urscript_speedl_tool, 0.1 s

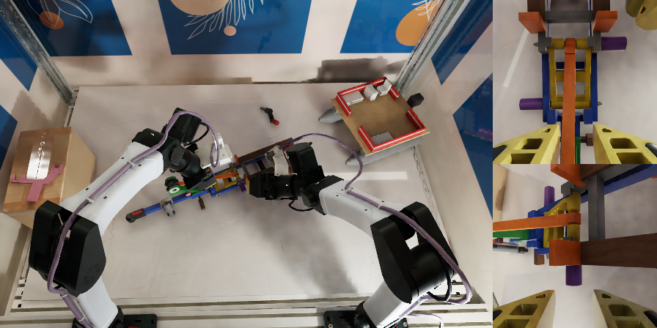R 22 824 375, -76 61 24, 65 70 28, 25. L -95 784 392, 40 90 16, 40 -2 -92, 22. Camera 905, 0 88 48, 100 0 0

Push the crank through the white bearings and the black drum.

speedl(in_tool([0.000, 0.000, 0.000, 0.00, 0.00, 0.00]), a=5) # right
rq_move(187) # right
speedl(in_tool([-0.002, -0.006, 0.000, 0.00, 0.00, 0.00]), a=5) # left
rq_move(195) # left
